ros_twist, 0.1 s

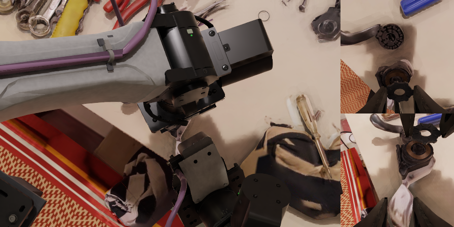R 204 -34 17, 36 74 -57, 89 -45 -2, 26. L 255 13 62, 1 -2 -100, 86 -51 1, 26. Camera 131 -56 784, 15 10 -98, 54 -84 0

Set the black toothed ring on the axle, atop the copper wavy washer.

right_twist: {linear: {x: 0.000, y: 0.000, z: 0.000}, angular: {x: 0.00, y: 0.00, z: 0.00}}
right_gripper: {position: 0.021}
left_twist: {linear: {x: 0.000, y: 0.000, z: 0.006}, angular: {x: 0.00, y: 0.00, z: 0.00}}
left_gripper: {position: 0.022}
